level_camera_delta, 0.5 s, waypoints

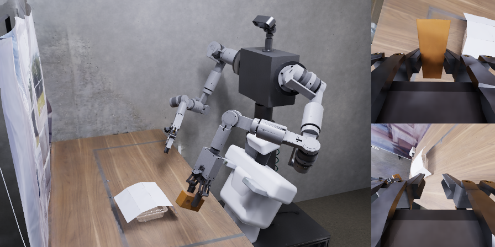R -93 770 1731, -26 52 -81, -28 77 58, 35. L 24 754 1212, -40 90 -15, -52 -9 85, 35. Camera 923, 0 34 94, 100 0 0

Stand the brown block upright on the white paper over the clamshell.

R500500500501500500501 L405491585472518555494
